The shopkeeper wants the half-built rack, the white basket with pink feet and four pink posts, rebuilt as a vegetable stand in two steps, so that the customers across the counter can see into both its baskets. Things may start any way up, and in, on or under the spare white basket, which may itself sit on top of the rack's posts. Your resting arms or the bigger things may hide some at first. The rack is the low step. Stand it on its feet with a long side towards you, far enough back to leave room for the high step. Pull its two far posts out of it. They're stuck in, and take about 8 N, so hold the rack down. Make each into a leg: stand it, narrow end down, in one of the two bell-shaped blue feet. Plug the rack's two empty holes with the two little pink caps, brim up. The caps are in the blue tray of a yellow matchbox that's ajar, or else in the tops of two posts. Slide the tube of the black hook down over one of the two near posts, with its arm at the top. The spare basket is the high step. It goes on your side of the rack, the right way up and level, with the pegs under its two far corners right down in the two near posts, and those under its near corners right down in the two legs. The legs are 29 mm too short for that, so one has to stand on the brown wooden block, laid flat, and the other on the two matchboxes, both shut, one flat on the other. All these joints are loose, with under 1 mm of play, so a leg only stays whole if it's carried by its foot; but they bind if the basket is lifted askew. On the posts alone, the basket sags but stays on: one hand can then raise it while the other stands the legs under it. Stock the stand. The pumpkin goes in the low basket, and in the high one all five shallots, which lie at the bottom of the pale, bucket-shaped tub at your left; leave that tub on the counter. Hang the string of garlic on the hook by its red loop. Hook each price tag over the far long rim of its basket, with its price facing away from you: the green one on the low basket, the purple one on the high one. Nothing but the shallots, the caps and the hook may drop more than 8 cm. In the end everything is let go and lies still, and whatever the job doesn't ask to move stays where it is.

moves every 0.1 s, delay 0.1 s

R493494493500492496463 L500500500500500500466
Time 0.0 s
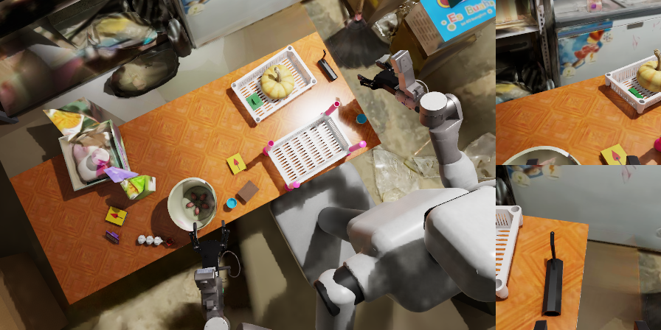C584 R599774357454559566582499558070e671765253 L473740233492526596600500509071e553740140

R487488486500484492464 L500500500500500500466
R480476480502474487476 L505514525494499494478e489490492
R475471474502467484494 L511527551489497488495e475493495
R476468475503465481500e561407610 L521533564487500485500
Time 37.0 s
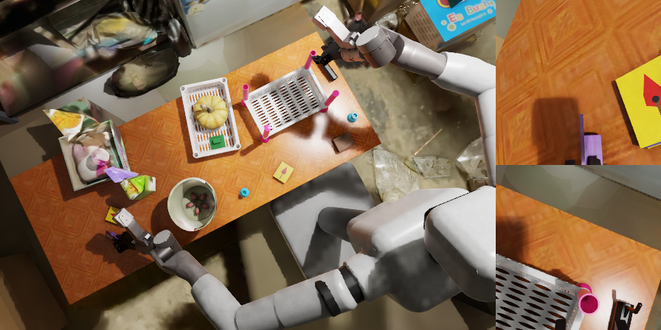C584 R556764366464588531566500575039e655714322 L381808214419558505545558568007e492731170

hold
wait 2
L503483505
L507466510
L516453526
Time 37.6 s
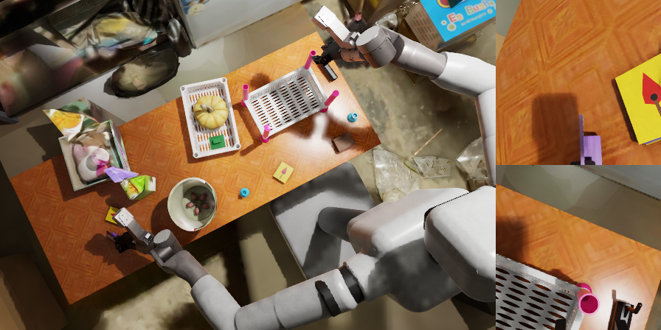C584 R556764366464588531566500575039e655714322 L383805215419558504545558568003e492729168

L528453539
L533454547
L533454547e502505500
L533453547e503513506
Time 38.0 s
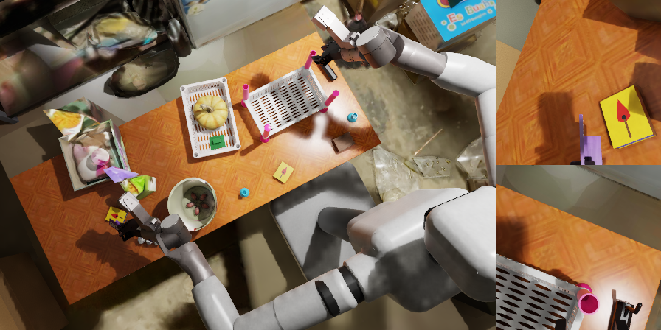C584 R556764366464588531566500575039e655714322 L393786228419558503545559567003e491723165

L533454548503501501498
L534457551504503500498
L537462554505505497498
L540477557507510493498e494502516
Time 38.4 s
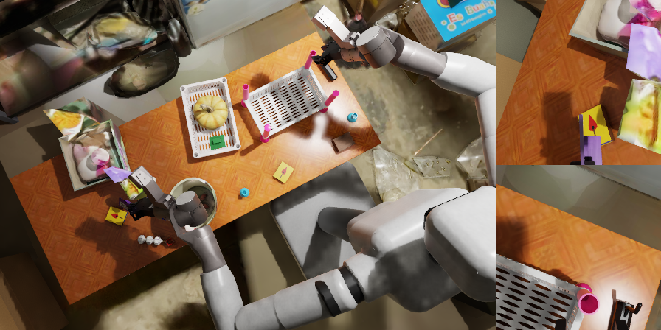C584 R556764366464588531566500575039e655714322 L408770246419559505547558567003e491729170

L542490559509515491498e491491509
L539507553509519489498
L540522552510522486498
L537530546510522485498
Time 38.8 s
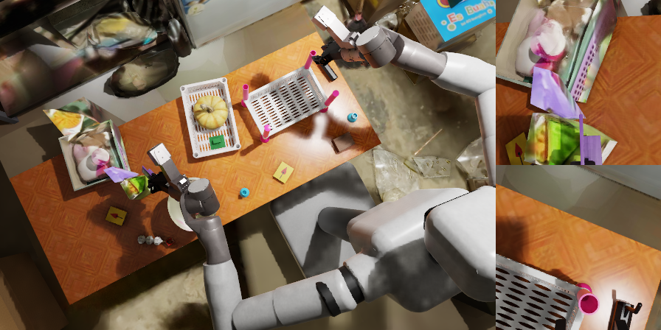C584 R556764366464588531566500575039e655714322 L425770270434568531570540560003e489728173

L536535544510523484498e494487499
L535536542509523484498e496495505
L534535542509522485498
L526528534508517487498
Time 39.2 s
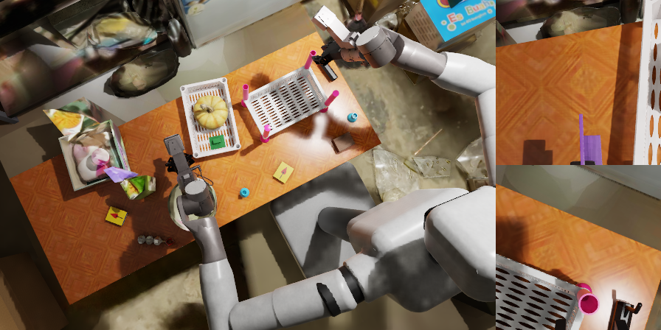C584 R556764366464588531566500575039e655714322 L442783290468573560593513535003e487724174

L519522525506512490498
L507510513503505496498
L501503504
L499499501
